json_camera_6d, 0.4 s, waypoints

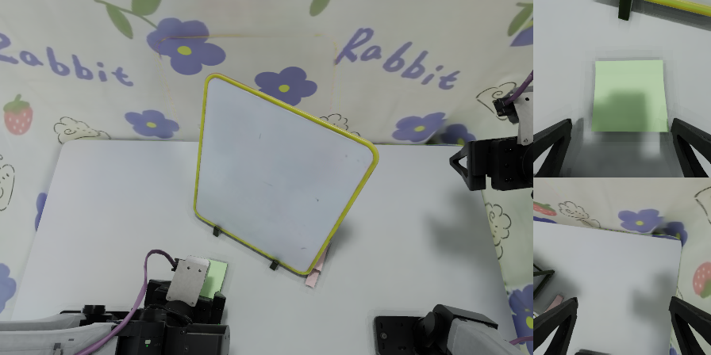R 336 -29 492, -9 -11 99, 99 -11 8, 83. L -144 227 629, 7 -9 99, 97 22 -5, 90. Camera 710, -1 -38 -93
{"right": {"position": [0.336, -0.029, 0.492], "rotation": [-0.104, -0.987, -0.119, 0.991, -0.114, 0.075], "gripper": 0.083}, "left": {"position": [-0.144, 0.227, 0.629], "rotation": [0.211, -0.972, -0.101, 0.975, 0.217, -0.052], "gripper": 0.090}}

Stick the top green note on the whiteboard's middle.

{"right": {"position": [0.288, -0.020, 0.530], "rotation": [-0.300, -0.887, -0.350, 0.884, -0.397, 0.249], "gripper": 0.074}, "left": {"position": [-0.136, 0.234, 0.644], "rotation": [0.192, -0.975, -0.108, 0.976, 0.202, -0.084], "gripper": 0.090}}
